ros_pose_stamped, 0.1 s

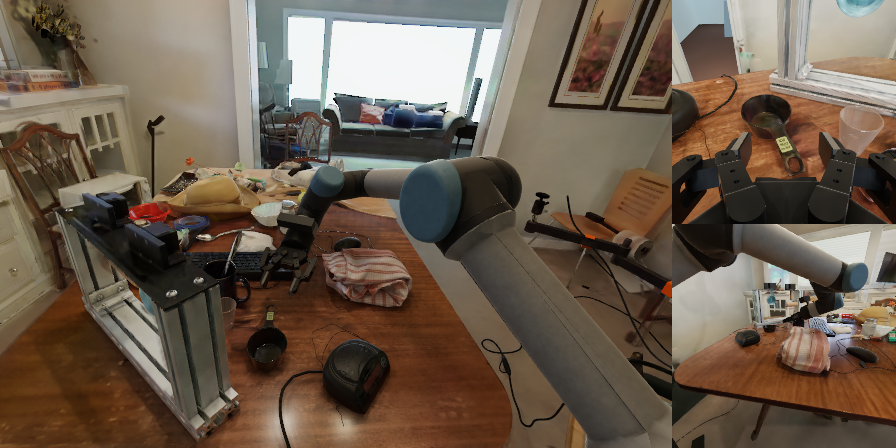R 713 83 88, -37 83 -41, 91 41 1, 60. Camera 248 503 563, 54 -72 -44, -78 -63 8
pose: {position: {x: 0.7128, y: 0.0832, z: 0.0876}, orientation: {x: -0.454, y: -0.705, z: -0.298, w: 0.456}}
gripper: {position: 0.0598}

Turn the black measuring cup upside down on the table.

pose: {position: {x: 0.7089, y: 0.0923, z: 0.0745}, orientation: {x: -0.453, y: -0.705, z: -0.298, w: 0.456}}
gripper: {position: 0.0596}
